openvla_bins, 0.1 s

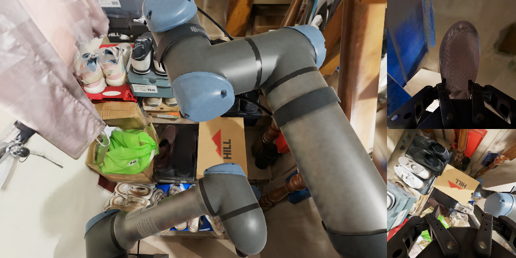R 27 -69 562, 21 33 92, 46 80 -39, 78. L 258 531 1130, -7 75 66, 98 -8 20, 47. Camera 1355, -2 -50 -87

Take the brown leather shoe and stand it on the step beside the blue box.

128 128 128 128 128 128 228 127 128 128 128 128 128 20
